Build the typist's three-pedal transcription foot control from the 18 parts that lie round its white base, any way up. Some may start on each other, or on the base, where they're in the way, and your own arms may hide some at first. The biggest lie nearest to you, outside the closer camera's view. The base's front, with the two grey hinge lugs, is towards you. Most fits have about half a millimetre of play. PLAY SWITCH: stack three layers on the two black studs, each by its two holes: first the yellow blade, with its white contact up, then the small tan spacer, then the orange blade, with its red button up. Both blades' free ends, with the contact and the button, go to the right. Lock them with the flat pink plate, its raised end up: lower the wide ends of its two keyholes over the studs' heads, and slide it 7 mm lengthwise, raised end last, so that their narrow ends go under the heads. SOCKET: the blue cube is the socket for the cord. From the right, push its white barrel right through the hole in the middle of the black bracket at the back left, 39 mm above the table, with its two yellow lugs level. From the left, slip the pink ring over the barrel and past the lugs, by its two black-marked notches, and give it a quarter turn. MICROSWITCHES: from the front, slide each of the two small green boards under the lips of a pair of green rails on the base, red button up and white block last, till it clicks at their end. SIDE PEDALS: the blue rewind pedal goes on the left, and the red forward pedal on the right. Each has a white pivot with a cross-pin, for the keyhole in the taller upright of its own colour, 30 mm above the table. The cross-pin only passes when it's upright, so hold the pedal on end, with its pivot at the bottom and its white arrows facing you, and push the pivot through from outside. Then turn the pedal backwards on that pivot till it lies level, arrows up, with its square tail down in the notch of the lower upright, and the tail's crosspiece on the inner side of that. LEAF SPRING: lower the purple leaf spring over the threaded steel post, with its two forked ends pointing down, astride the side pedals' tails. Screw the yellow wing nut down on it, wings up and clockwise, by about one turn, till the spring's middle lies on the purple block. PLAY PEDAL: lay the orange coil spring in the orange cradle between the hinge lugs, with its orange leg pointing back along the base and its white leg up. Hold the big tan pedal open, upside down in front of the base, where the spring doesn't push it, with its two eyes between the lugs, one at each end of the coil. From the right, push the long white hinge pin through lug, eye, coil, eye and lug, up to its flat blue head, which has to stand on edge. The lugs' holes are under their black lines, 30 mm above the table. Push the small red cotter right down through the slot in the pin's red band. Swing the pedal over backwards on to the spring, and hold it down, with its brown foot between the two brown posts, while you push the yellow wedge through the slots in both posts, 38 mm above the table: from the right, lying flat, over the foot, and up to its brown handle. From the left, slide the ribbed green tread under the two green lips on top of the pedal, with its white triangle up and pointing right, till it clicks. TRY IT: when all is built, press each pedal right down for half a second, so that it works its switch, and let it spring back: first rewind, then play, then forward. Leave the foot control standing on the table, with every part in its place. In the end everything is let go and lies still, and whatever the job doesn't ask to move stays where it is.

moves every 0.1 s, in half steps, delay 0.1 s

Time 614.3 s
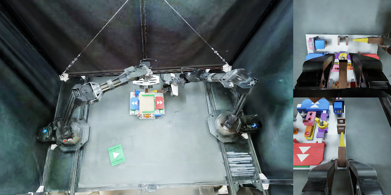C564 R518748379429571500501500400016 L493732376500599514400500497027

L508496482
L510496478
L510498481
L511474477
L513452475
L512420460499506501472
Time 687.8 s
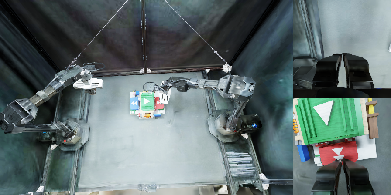C564 R516744360480598500484497401000 L417718359500600500400500500000

R504516502
R501512501
R501512501
R501512501
R504512502
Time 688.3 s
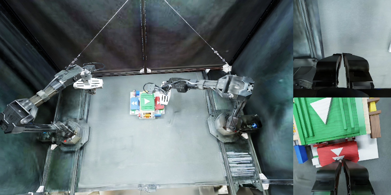C564 R517747360480598500483497401000 L417718359500600500400500500000

R504512502
R504514502
R504516502
R504516502
R505516503
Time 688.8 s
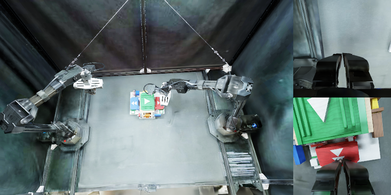C564 R517749359480598500483497401000 L417718359500600500400500500000

R503516503
R505514503
R504514502
R504512502
R504514502
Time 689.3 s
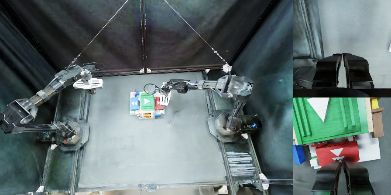C564 R517749359479598500483497401000 L417718359500600500400500500000

R504514504
R504514502
R504514502
R504514502
R504514502
R504514504
R504514502
R504514502
R504514502
R501490504
R500466506
R516430497500500494500
R527396492500500494500
R549386480502500496500
R568392471502498496500
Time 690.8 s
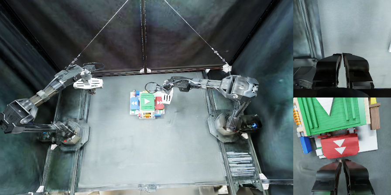C564 R522740358485599499483496401000 L417718359500600500400500500000

R586406461502498493500
R599420457501500489500
R590434460502500490500
R580448466502500490500
R575456470502502490500
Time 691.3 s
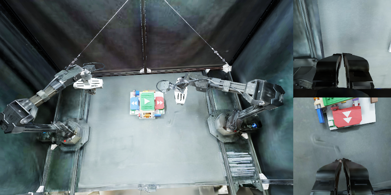C564 R540722349491600499483498401000 L417718359500600500400500500000

R549472480500500494500
R551478482500500494500
R558480478502502493500
R562478479502502493500
R551484482500500494500
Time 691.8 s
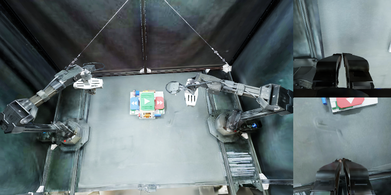C564 R553716344496600500482499402000 L417718359500600500400500500000

R536504486500500494500
R527518492
R520524493
R513520496500500497500
R511516498
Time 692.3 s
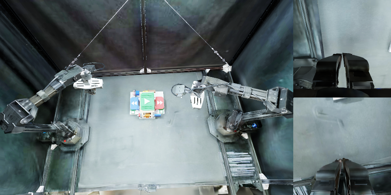C564 R559717342499600500482500402000 L417718359500600500400500500000

R507514499
R503516500
R501516501
R501516501
R501512501
